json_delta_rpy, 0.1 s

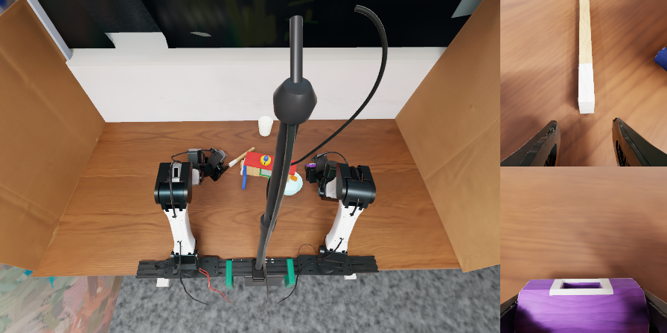R 445 -280 19, 85 14 -50, 16 -99 0, 64. L 447 142 39, 55 -64 -53, -76 -66 0, 32. Camera -184 42 995, 55 -2 -84, -2 -100 1

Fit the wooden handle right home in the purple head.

{"right": {"grip": 0.54}, "left": {"position": {"x": 3.6, "y": -4.6, "z": -5.3}, "rotation": {"roll": 0.2, "pitch": 0.2, "yaw": -0.1}, "grip": 0.36}}
